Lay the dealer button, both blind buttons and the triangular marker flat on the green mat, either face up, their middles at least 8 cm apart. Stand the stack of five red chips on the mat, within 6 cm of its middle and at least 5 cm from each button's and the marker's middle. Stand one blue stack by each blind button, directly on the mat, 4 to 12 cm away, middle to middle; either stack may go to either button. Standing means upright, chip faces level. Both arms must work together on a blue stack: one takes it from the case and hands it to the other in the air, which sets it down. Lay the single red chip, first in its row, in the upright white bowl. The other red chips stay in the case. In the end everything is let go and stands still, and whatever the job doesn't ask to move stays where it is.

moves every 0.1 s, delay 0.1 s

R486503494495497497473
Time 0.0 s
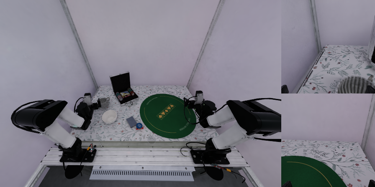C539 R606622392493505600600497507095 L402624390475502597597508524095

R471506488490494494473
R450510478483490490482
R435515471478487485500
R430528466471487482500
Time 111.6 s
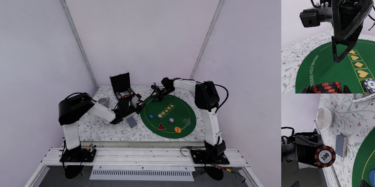C539 R523621383413540472531590531075 L511623377574510566566505425041

R500498502 L500503501
R500498501 L500503501
L499503501
L500503501
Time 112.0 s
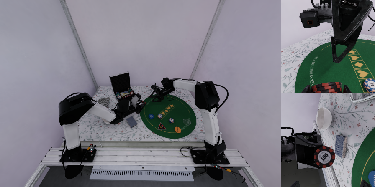C539 R523621383413540472531590531075 L511623377574510566566505425041

L500503501
L500503500
R491502496 L500503501
R481506491 L500502501
R472509487
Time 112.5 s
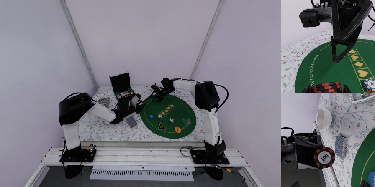C539 R522622383412540472531590531075 L511623377574510566566506425041

R465507486
R469503493504500500500
R475501500504502500500
R482500504504502501500
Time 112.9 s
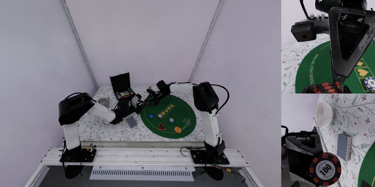C539 R513626376414540469531590530075 L511624377574511566566506425041

R485503504503503500500
R490502504503502500500
R493501504503502500500
R495499503503501500500
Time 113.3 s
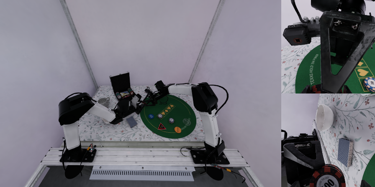C539 R509627376413540471531590530075 L511624377574511566566506425041

R498500503
R499500503
R499500502
R499500502
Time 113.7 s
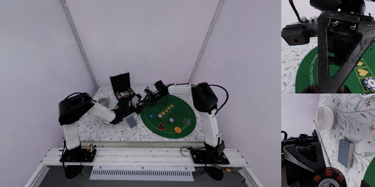C539 R508627377413540471531590531075 L511624377574511566566506425041

hold
hold
hold
hold
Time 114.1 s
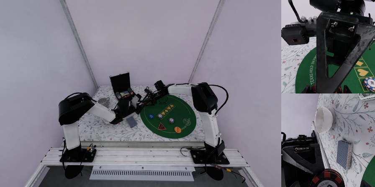C539 R508627377413540472531589532075 L511624377574511566566506425041

R500498499500500500460
R500498500500500500460
R500498500500500500464
R501499500500500500487
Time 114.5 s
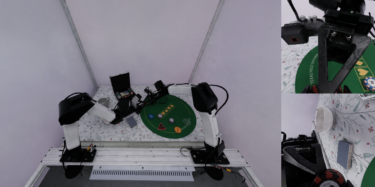C539 R508627377413540472531589532040 L511624377574511566566506425041

R501499500500500500487
R501499500500500500488
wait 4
L500499500500500500518
L500499500500500500518
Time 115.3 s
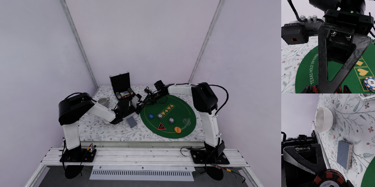C539 R508627377413541472531589532040 L511624377574511566566506425041

L500499500500500500516
hold
L499502499
L499502499
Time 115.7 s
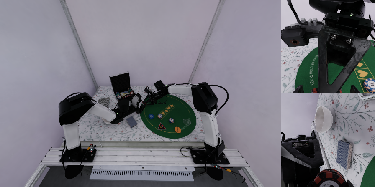C539 R508627377413541472532589532040 L511623377574510566566506425058

L499502499
L486501489
L474499479
R510495508501500499490 L448498473497496502500
R520491517503500498490 L430492472495493502500
R538498517513499490490 L417489487491486503500
R555509519522500483490 L410497502486481506500
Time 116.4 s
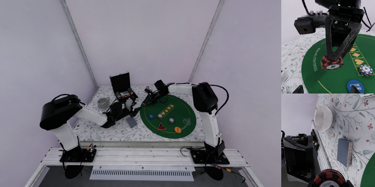C539 R510625378414542472533589533040 L498621368573512567567505426058

R567528510528500474490 L405512515480476510500
R570535502531499469490 L402530515475476515500
R569536499534497466490 L403542510471477517500
R569537502535497466490 L403547507469478518500
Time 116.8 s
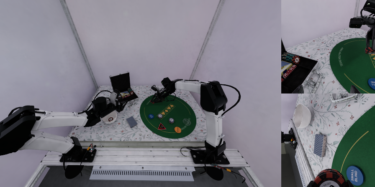C539 R528629381424563486549570551040 L471610373557517580582500442058

R571538508536498465490 L412548502469481516500
R572539513537498465490 L423544499470484514500
R567541518537498467490 L444534496475489510500
R562542522536498470490 L459525495480493507500
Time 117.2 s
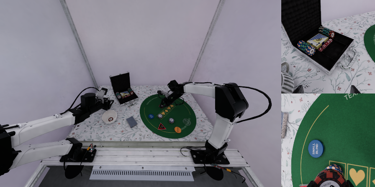C539 R547638377447585506564535569040 L443617378533539586593500464058

R543544523528499478490 L478520492485498505500
R527543525520500486490 L490516492489500504500
R512533526514500492490 L497511492493502503500
R505527524511500496490 L499508494495502502500
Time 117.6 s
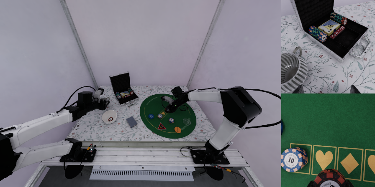C539 R560649377464590524566507574040 L435620378527550582595499470058

R504526519507500497490 L499506496496502502500
R504527514504500497490 L499505496497501502500
R504523511502501497490 L499504497
R505519510502501497490 L499503499
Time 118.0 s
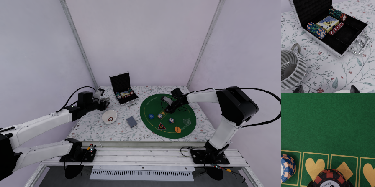C539 R560653380464589529566502575040 L435622376527553580595499468058

R505516508502501497490 L499501500
R505516507501501497490
R506515506501501497490
R505515506501501497490
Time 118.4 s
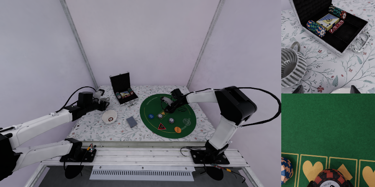C539 R560654381464588530566501575040 L435622376527554580595500468058

R505514505
R504509504
R503503503
R501499502
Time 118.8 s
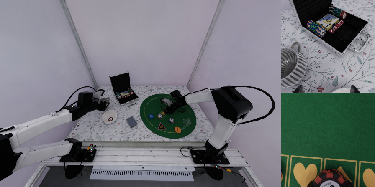C539 R561658382467589530566500575040 L435622376527554580595500468058

hold
hold
hold
hold
R499499499499500500521
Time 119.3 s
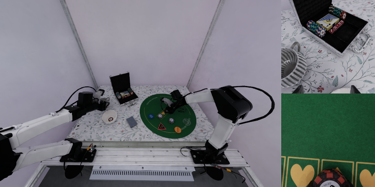C539 R561658383467589531567499575040 L435622376527554580595500468058

R499499499499500500521
R499499499499500500518
hold
hold
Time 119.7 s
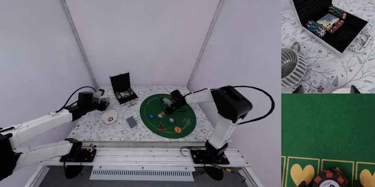C539 R561658383467589531567499575060 L435622376527554580595500468058

hold
R500486499
R500473499
R509452497500505501500
R519434495502510501500
R537430489502518501500
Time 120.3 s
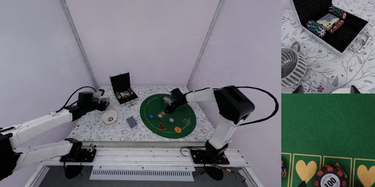C539 R562652382467589530567499574060 L435622376527554580595500468058

R551435484501526501500
R554451481498528500500
R551464479496527500500
R538476482495522500500
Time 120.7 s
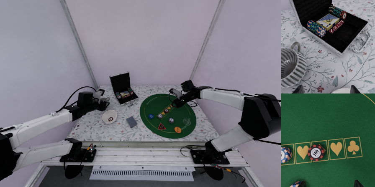C539 R574631380472586542581497559060 L435622376527554580595500468058

R529482486496518500500
R518488492497512500500
R511492496499508500500
R506494499500505500500
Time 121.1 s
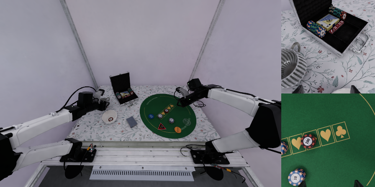C539 R582626376478588542588499547060 L435622376527554580595500468058

R504494500500504500500
R504494501501504500500
R503494501501504500500
R503494502502503500500
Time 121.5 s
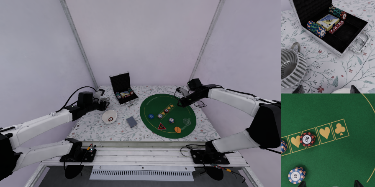C539 R583627375479589542589499546060 L435622376527554580595500468058

R502495502
R501497502
hold
hold
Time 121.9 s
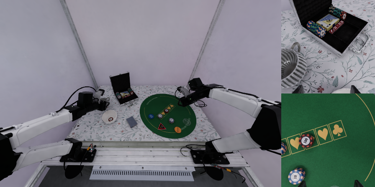C539 R583625376480588543590499543060 L435622376527554580595500468058

hold
hold
hold
hold
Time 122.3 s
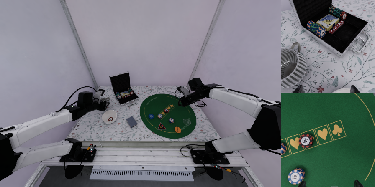C539 R583625376480588543590499543060 L435622376527554580595500468058

hold
hold
hold
hold
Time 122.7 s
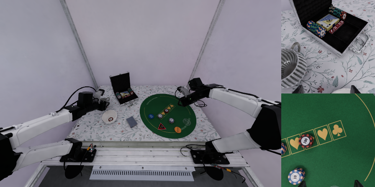C539 R583625376480588543590499543060 L435622376527554580595500468058

hold
hold
hold
hold
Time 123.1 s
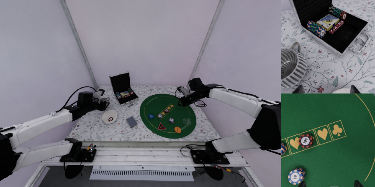C539 R583625376480588543590499543060 L435622376527554580595500468058

done
